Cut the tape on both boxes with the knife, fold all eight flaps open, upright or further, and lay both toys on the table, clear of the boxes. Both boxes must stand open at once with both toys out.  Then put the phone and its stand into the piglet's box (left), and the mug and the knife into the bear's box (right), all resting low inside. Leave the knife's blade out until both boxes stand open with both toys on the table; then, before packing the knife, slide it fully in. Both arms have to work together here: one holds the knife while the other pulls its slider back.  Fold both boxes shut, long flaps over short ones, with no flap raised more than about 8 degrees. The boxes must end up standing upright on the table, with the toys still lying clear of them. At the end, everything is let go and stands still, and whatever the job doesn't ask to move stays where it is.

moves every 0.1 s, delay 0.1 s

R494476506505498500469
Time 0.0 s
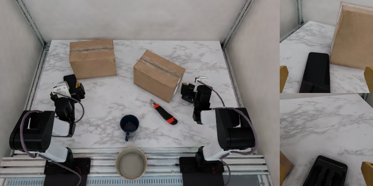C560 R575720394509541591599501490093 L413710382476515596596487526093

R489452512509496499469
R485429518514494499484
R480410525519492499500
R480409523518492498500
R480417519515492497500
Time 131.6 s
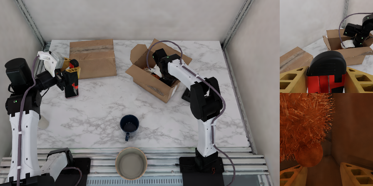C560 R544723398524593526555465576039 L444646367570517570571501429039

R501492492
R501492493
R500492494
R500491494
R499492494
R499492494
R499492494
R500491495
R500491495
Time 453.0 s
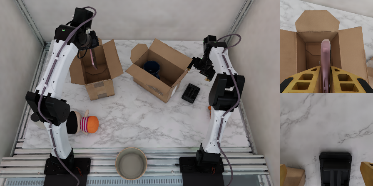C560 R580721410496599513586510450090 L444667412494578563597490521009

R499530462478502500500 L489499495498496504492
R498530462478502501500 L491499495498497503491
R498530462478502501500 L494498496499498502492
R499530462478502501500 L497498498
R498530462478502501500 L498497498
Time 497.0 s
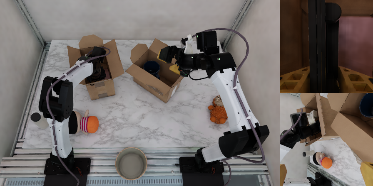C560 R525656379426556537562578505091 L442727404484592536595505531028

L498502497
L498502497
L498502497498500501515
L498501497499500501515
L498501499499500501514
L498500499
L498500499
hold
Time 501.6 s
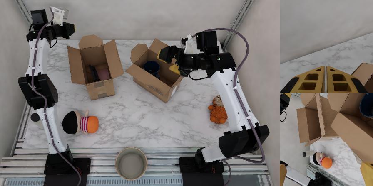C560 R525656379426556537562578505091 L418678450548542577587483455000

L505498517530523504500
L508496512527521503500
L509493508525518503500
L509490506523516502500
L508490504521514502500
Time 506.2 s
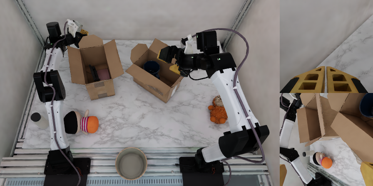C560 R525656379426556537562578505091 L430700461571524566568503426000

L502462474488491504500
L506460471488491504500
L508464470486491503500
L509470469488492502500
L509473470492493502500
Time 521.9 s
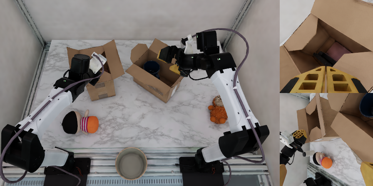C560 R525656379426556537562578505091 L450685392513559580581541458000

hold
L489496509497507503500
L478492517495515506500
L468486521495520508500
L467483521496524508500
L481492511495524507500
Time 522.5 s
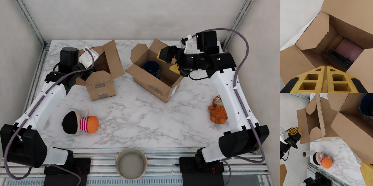C560 R525656379426556537562578505091 L440681397514561578577543452000

L482498504494524505500
L478502500494524504500
L476501500495522502500
L471503499497522500500
L475506497497523498500
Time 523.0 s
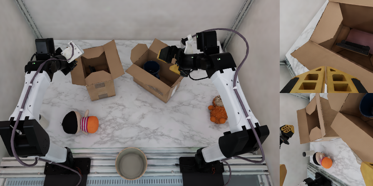C560 R525656379426556537562578505091 L426678399524566571564544437000

L476508496498522496500
L481510497498520495500
L488510497499518494500
L493509499500516493500
L495508499500513493500
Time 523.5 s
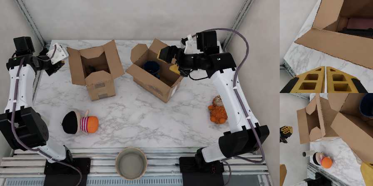C560 R525656379426556537562578505091 L413681397536567565554541427000

L496505500501511493500
L497504501501510494500
L497503502500509494500
L496504502500508494500
L496505502500508494500
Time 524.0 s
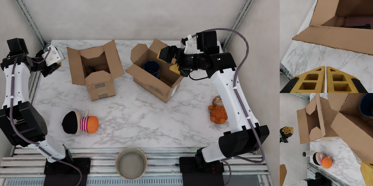C560 R525656379426556537562578505091 L410683397543565562550540423000

L498505501499507494500
L502503502500505495500
L505501502500504496500
L505501502500504496500
L505501502500504496500
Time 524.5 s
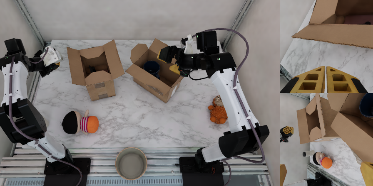C560 R525656379426556537562578505091 L408684397545565561549540422000

L504501502500504496500
L504501502500504496500
L504501502500504496500
L504501502500504496500
L504501502500504496500
L504501502500503496500
L503501501499502497500
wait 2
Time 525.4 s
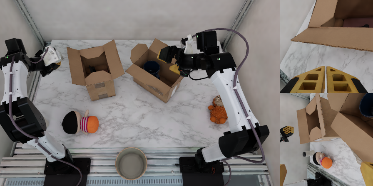C560 R525656379426556537562578505091 L410684397548563561548539421000

hold
hold
L502509501
L503517502501500500500
L504525502
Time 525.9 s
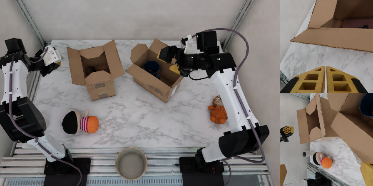C560 R525656379426556537562578505091 L410684397549563560548538421000

L503531503
L501529505502499502500
L500528507503499502500
L503526508502499502500
L504525508
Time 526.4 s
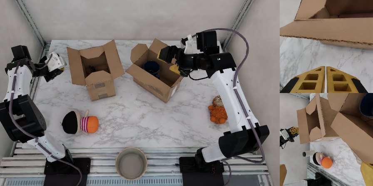C560 R525656379426556537562578505091 L411695397550564559548536420000

L511513509502499502500
L516503509503498502500
L518494511503497502500
L517489511503496502500
L515485507501494502500
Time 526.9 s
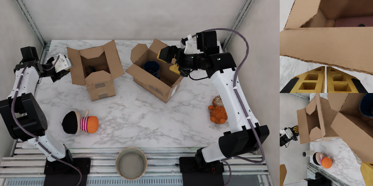C560 R525656379426556537562578505091 L418698399552563557545537419000

L513481504500494502500
L511475504501494502500
L511467505503494502500
L512466505503495502500
L513467503503495502500
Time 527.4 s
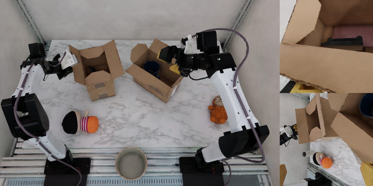C560 R525656379426556537562578505091 L424695401552564556545535418000

L515474505504495503500
L517479507505494503500
L519485508505494502500
L520488510506495502500
L519490510506495501500
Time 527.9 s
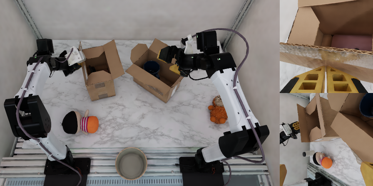C560 R525656379426556537562578505091 L433692403552565555545534418000

L518494511505494501500
L515501510504494501500
L512507509504494501500
L506515508503494501500
L503519508503494502500
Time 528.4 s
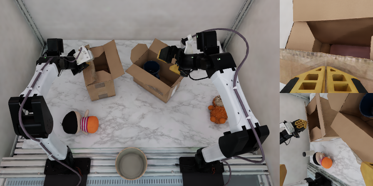C560 R525656379426556537562578505091 L441693405553564556545535418000

L500520509504494502500
L498521509503494502500
L497522508503494502500
L496527506501494502500
L495528504499494502500
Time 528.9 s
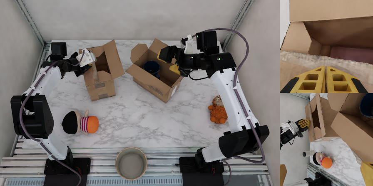C560 R525656379426556537562578505091 L443696407553561559546539420000

L495528501497494503500
L494529498495494503500
L494529498495494504500
L494513495494494504500
L494497493493494504500
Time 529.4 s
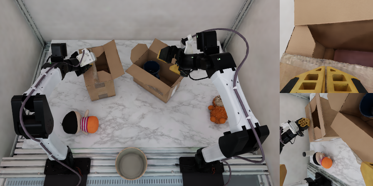C560 R525656379426556537562578505091 L443696408553558562546541421000

L494486493493494504500
L494474494495495503500
L495464496498495503500
L496460496499496502500
L495471497500496502500
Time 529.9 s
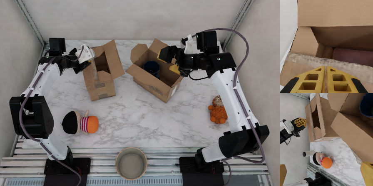C560 R525656379426556537562578505091 L442690408552562559546537420000

L494484498501497502500
L494495497500497502500
L495495498501497502500
L496494499502497502500
L496493500503497502500
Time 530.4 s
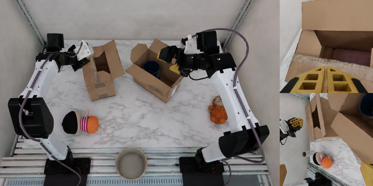C560 R525656379426556537562578505091 L442686407552563557546536419000

L496493500503497502500
L496493500503497502500
L496493500503497502500
L496493500503497502500
L496493500503497502500
L496493500503497502500
L496493500503497502500
L497493500503498501500
L498496501
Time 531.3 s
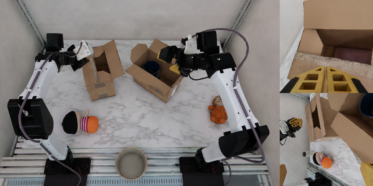C560 R525656379426556537562578505091 L441685407550564559547537420000

L499499502
hold
hold
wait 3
L499498502
L500498502
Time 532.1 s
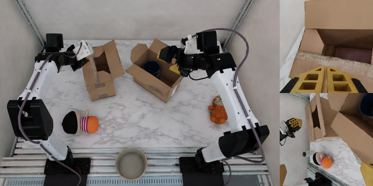C560 R525656379426556537562578505091 L441685407549564560547538420000

L500498501
hold
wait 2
L513493504502494498500
L526487507504489497500
L536482510506486496500
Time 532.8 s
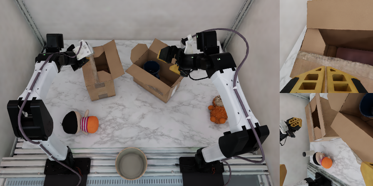C560 R525656379426556537562578505091 L442685407548563561550538422000

L540476511507484493500
L535474512508482491500
L529476512507481490500
L530475509508481488500
L531474506508482486500
